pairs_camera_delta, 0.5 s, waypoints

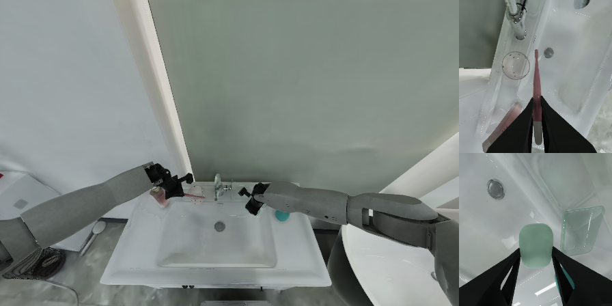R 134 311 863, -7 64 77, 63 -57 53, 53. L -237 206 763, 29 60 74, 31 67 -67, 11. Base. Camera 1039, 1 -71 -71

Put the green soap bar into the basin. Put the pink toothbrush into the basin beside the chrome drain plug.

R: position x=-24 y=+50 z=-2 rotation rx=-1.1 ry=+0.6 rz=+1.9 grip=-15 | L: position x=+23 y=+51 z=-31 rotation rx=+0.7 ry=+3.5 rz=-3.4 grip=-11 | base forward=+0 left=+0 turn_left=+0.0
